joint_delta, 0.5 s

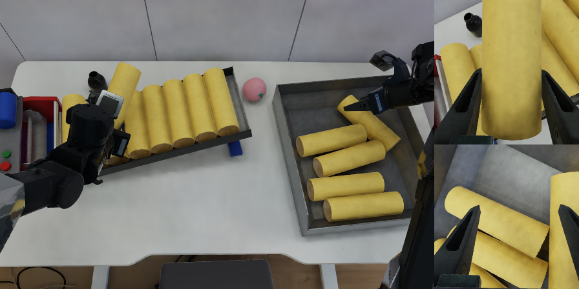R joints -15 147 -130 62 37 -40, 490 -362 127, 32 54 -77, 54 -78 -32, 75. L joints -23 103 -47 -19 19 9, 403 216 195, 83 0 -56, -22 -92 -34, 54. Camera -7 3 863, 47 -2 -88, -2 -100 1

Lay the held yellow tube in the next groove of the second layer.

R494507482473433475501 L495523384681572379487
